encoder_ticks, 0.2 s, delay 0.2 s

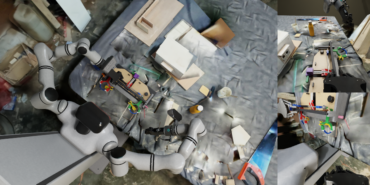R joints 51 49 -149 -58 -36 -110 161, 175 -267 202, -54 54 -65, 9 -73 -68, 4. L joints -42 -69 112 94 -111 -67 -310, 318 52 178, 1 -71 -71, -100 -2 0, 20. Camera 179 -200 1321, 14 11 -98, 63 -78 0
2628,2602,358,1391,1644,792,3880,4,1565,1267,3327,3120,784,1287,-1479,20

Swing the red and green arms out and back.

2608,2606,378,1293,1647,967,3926,0,1626,1402,3289,3230,757,1275,-1621,20
